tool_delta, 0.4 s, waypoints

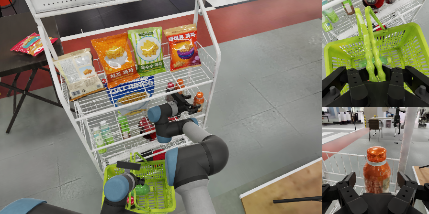R 183 927 818, 79 27 54, 57 0 -82, 77. L -131 955 381, 7 88 46, 99 0 -15, 0. Camera 1656, -1 77 64, 100 1 0

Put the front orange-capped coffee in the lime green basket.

R491500533491502503501 L500500500
